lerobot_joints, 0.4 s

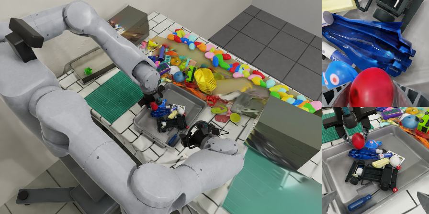R joints -14 0 -17 -83 58 -15 59, 357 -353 188, 34 72 -60, 90 -43 -1, 78. L joints -1 -103 48 -66 -76 40 -19, 409 -95 44, 15 -3 -99, -98 13 -15, 40. Camera -79 -604 1050, 41 39 -82, 69 -73 0
{"right_j1.pos": -14.1, "right_j2.pos": 0.0, "right_j3.pos": -17.3, "right_j4.pos": -83.0, "right_j5.pos": 58.1, "right_j6.pos": -15.0, "right_j7.pos": 58.6, "right_grip.pos": 100, "left_j1.pos": -1.3, "left_j2.pos": -102.8, "left_j3.pos": 48.1, "left_j4.pos": -66.4, "left_j5.pos": -76.5, "left_j6.pos": 39.5, "left_j7.pos": -19.2, "left_grip.pos": 52}

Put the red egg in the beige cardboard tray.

{"right_j1.pos": -14.1, "right_j2.pos": 0.0, "right_j3.pos": -17.3, "right_j4.pos": -83.0, "right_j5.pos": 58.1, "right_j6.pos": -15.0, "right_j7.pos": 58.6, "right_grip.pos": 100, "left_j1.pos": -8.4, "left_j2.pos": -102.6, "left_j3.pos": 48.2, "left_j4.pos": -69.9, "left_j5.pos": -73.0, "left_j6.pos": 37.7, "left_j7.pos": -27.8, "left_grip.pos": 0}
